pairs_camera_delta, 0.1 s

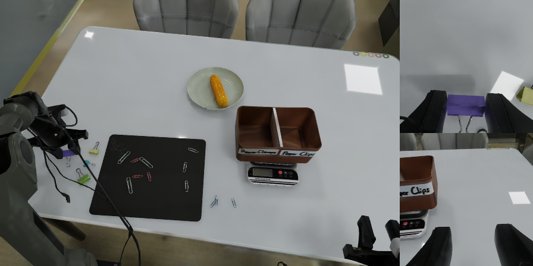R 352 184 540, 16 -63 76, 99 12 -11, 36. L -382 54 794, 2 52 85, 99 -14 7, 31. Camera 733, 0 -53 -85

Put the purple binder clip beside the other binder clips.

R: position x=+0 y=+0 z=+0 rotation rx=+0.0 ry=+0.0 rz=-0.1 grip=+1 | L: position x=-1 y=+3 z=+6 rotation rx=+0.6 ry=+0.0 rz=+0.0 grip=+11
